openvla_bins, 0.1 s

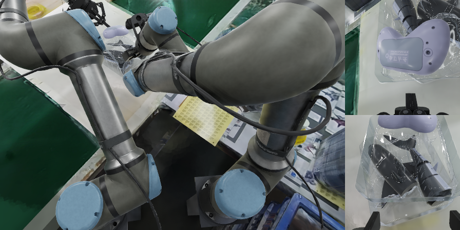R -146 -248 859, -40 4 92, 80 -48 37, 88. L -305 -420 970, 66 46 59, -66 73 17, 0. Camera 776, 3 -44 -90

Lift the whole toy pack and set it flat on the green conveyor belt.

128 129 129 128 128 128 255 128 129 129 128 128 128 0
